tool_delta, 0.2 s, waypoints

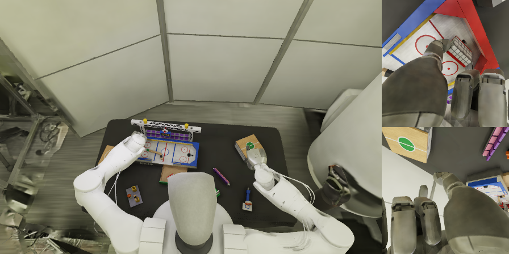R 333 1103 530, 9 86 49, -14 50 -85, 21, tips -48 -75 196, -44 -102 195, -28 -73 99, -8 -77 94, 10 -84 84. L -294 1246 648, -34 94 -1, -5 0 100, 43, tips -53 67 196, -52 121 195, -28 77 99, -7 79 94, 11 85 83. Camera 1320, 2 84 54, 100 -2 0

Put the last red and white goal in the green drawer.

R500500500500500500502t500499500i500500500r500500500 L502500494500500500457r500500500
